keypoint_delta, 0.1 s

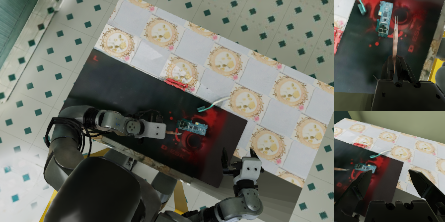R 234 690 -70, 4 60 80, 100 1 -6, 82. L -34 778 -3, 54 84 -8, -13 -1 -99, 7. Camera 840, 0 100 9, 100 0 0

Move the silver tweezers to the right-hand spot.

R500500500 L516504478491501485496500469
